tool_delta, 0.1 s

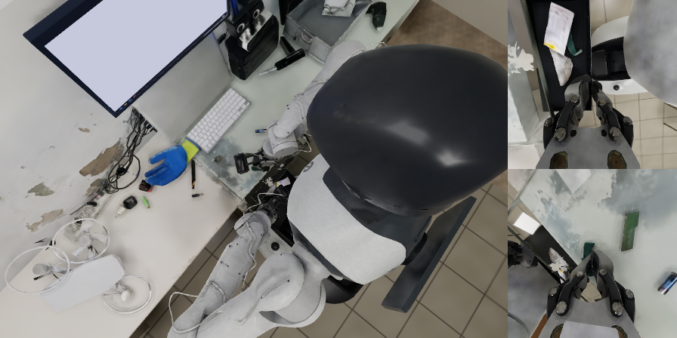R 19 960 225, -29 94 -15, -24 8 97, 0. L 84 1005 71, 37 84 39, 67 5 -74, 2. Camera 983, 0 98 22, 100 0 0

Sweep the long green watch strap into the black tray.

R496478502510497489500 L509502505500500502498
